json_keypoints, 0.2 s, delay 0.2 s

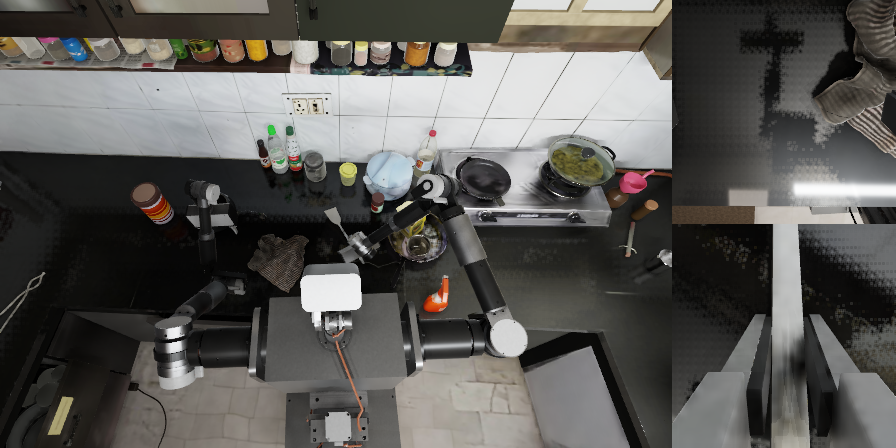R 466 -76 47, 53 14 -84, 41 -90 11, 11. L 475 412 195, 2 -4 -100, -1 -100 4, 82. Camera -177 -12 1358, 50 0 -87, -3 -100 -2
{"right": {"points": [402.9, -93.2, 147.8, 459.5, -62.1, 45.4, 472.5, -90.3, 48.8]}, "left": {"points": [471.8, 416.6, 315.1, 474.2, 361.4, 197.0, 475.2, 463.2, 193.4]}}

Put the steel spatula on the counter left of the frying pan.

{"right": {"points": [399.1, -94.5, 123.5, 457.5, -68.9, 21.4, 465.7, -87.0, 23.5]}, "left": {"points": [471.8, 416.6, 315.1, 474.3, 361.7, 197.0, 475.1, 462.8, 193.4]}}
